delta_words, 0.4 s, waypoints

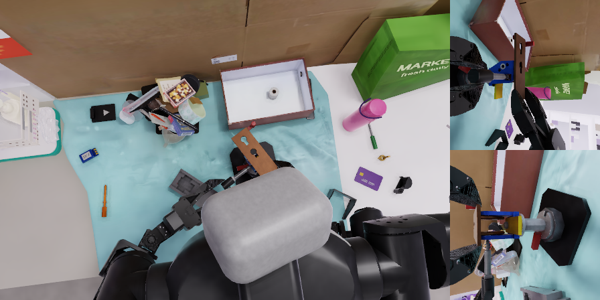R 121 937 95, -52 50 69, -80 0 -60, 56. L -2 954 48, 77 26 58, 60 1 -80, 22. Camera 1116, 0 99 16, 100 0 0

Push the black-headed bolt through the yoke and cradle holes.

R right 0 tipaway 0 close 41 L right 5 up 1 away 4 tipaway 0 close 22
